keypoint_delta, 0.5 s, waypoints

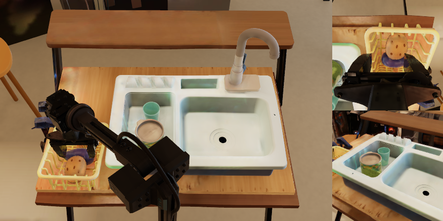R -196 727 449, 2 100 -1, -100 2 1, 51. Camera 847, -1 80 60, 100 1 0

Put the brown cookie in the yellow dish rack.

R574467527489502504498498509
